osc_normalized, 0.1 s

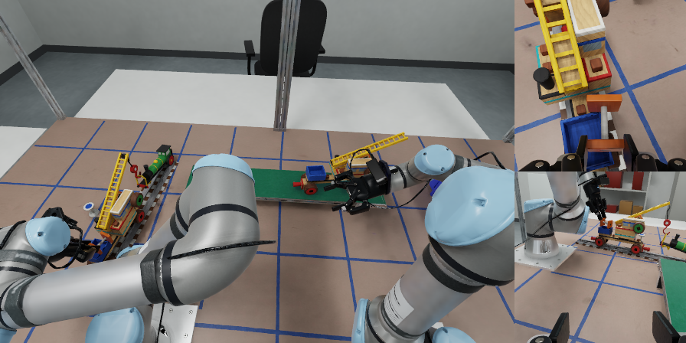R 404 -147 221, -21 93 -31, 97 25 8, 72. L 224 562 159, 47 -16 -87, -37 -93 -2, 35. Camera -110 57 897, 67 3 -74, 6 -100 1

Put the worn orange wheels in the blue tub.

[0.000, 0.000, 0.000, 0.000, 0.000, 0.000, -0.65, -0.006, 0.009, 0.000, 0.000, -0.006, 0.029, 1.00]
